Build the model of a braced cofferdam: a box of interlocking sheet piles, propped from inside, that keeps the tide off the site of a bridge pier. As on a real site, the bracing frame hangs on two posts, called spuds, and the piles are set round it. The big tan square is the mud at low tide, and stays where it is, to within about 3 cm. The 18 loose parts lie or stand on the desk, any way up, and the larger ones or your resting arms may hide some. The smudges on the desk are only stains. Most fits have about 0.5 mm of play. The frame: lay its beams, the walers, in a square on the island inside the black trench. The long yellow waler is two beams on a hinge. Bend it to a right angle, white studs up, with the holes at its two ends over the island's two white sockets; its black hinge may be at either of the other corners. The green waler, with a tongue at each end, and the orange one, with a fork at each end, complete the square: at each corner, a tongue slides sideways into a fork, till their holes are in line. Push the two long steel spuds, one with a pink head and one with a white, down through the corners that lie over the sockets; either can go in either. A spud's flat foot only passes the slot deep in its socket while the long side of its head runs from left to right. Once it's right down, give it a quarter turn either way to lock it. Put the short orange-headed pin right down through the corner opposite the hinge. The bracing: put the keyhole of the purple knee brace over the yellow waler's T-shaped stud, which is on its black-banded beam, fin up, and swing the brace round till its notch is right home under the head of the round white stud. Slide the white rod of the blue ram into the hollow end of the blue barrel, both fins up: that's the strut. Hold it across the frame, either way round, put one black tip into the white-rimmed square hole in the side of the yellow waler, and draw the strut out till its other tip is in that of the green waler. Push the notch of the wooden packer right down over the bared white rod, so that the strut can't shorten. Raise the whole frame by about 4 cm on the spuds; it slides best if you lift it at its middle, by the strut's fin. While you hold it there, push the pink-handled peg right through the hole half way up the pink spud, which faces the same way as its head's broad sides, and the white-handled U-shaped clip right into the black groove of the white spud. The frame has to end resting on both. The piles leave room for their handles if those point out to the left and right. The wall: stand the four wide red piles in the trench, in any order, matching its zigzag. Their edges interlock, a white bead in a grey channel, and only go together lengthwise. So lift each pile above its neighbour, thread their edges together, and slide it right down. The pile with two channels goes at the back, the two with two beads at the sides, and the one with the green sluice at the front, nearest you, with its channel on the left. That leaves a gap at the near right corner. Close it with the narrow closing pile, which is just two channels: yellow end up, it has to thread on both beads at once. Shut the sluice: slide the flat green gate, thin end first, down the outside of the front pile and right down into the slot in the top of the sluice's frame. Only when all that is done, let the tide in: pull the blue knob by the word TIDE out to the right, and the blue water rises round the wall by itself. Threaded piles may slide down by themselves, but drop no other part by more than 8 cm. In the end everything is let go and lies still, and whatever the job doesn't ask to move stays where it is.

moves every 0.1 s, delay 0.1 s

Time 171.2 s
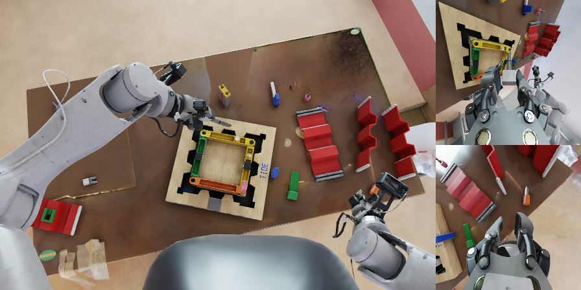C574 R606731279530573562582513445025e635637199 L495698326560580508579440515028e404640263

R528517490497500491500 L495504503501506512490
R528519489496500491500 L498502503501506511490
R519518497497501495500 L496502504502507513490
R513518505 L494505503502509516490
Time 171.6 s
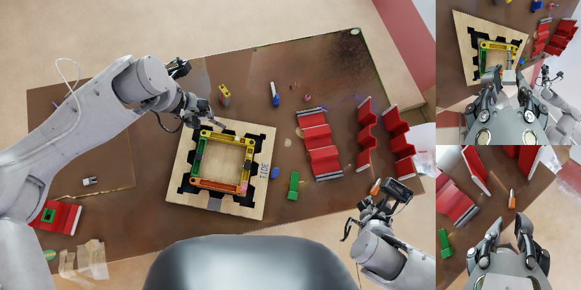C574 R614736276537571560583503444025e635638200 L493699326550587505586450509028e408636266

R507511505 L495504503502510518490
R503505500 L495504504502509518490
R500502498 L495505504503509518490
R501502498 L495505504503510518490
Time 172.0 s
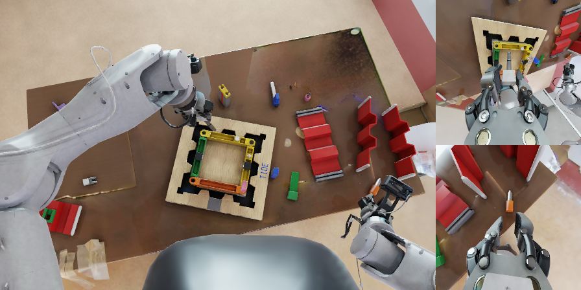C574 R617740278538571559583502444025e634640202 L491702327525597501597475494028e420628272

R501502498 L496506503502510518490
R501502498 L496505503502509517490
R501502498 L498507502502506510490
R501502498 L499508502501502504490
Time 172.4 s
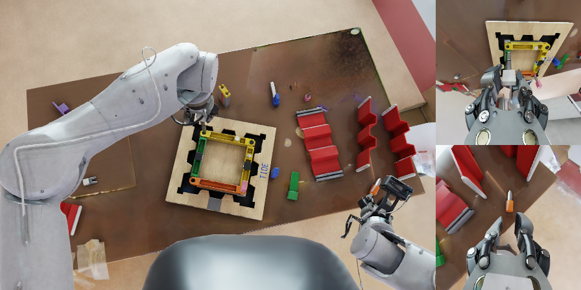C574 R617740278538571559583502444025e634640202 L489704327504600501598496482028e432624275

R501502499 L497509502
L498509501
L499509501e504498500
L499509501e505497500
